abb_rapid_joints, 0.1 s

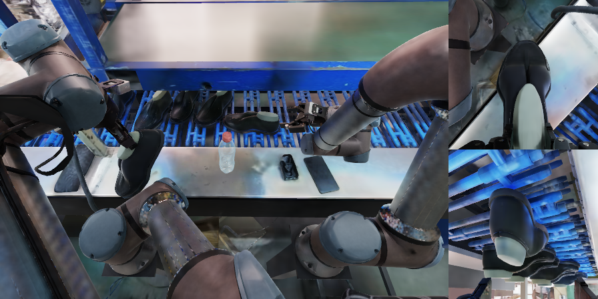R joints -92 -118 -137 23 143 -44, 484 -235 121, 40 79 -46, -89 46 0, 87. L joints -50 -41 -125 -103 82 90, 236 273 297, 10 -11 -99, 76 65 1, 37. Camera -117 -3 774, 56 1 -83, 1 -100 -1
T_ROB_R: MoveAbsJ [-91.8,-118.0,-136.6,23.0,143.0,-44.4], vmax, fine, tool0;
T_ROB_R: g_MoveTo 87.2;
T_ROB_L: MoveAbsJ [-50.0,-41.4,-125.2,-102.9,82.0,90.3], vmax, fine, tool0;
T_ROB_L: g_MoveTo 37.1;

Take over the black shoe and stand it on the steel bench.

T_ROB_R: MoveAbsJ [-92.1,-119.1,-132.8,15.3,142.6,-49.4], vmax, fine, tool0;
T_ROB_R: g_MoveTo 87.6;
T_ROB_L: MoveAbsJ [-44.7,-42.5,-126.1,-103.0,82.1,102.6], vmax, fine, tool0;
T_ROB_L: g_MoveTo 0.2;
